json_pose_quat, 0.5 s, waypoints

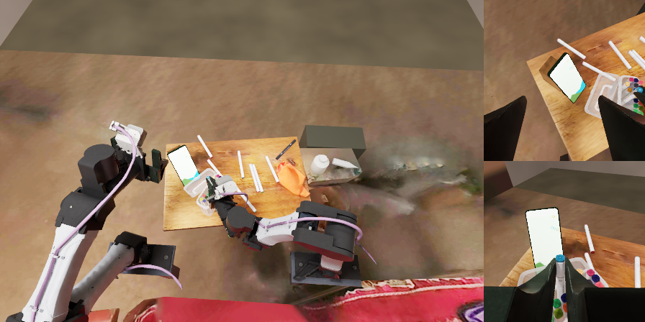R 221 87 177, 86 51 8, 52 -85 -8, 9. L 238 243 284, 87 -28 -40, -31 -95 0, 83. Camera -116 -26 954, 47 2 -88, 5 -100 1
{"right": {"position": [0.221, 0.087, 0.177], "rotation": [0.225, -0.661, -0.152, -0.700], "gripper": 0.009}, "left": {"position": [0.238, 0.243, 0.284], "rotation": [0.085, 0.828, -0.130, 0.539], "gripper": 0.083}}

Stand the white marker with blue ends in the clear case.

{"right": {"position": [0.220, 0.088, 0.160], "rotation": [0.223, -0.662, -0.154, -0.698], "gripper": 0.000}, "left": {"gripper": 0.084}}
